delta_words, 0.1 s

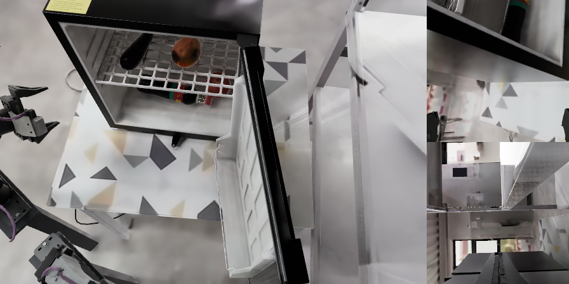R 200 661 -29, 59 1 81, -1 100 -1, 0. L -423 715 448, 68 39 62, 9 80 -59, 89. Camera 960, 0 90 44, 100 0 0

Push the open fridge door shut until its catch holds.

R right 11 up 7 away 32 tipaway 1 ccw 3 tipleft 1
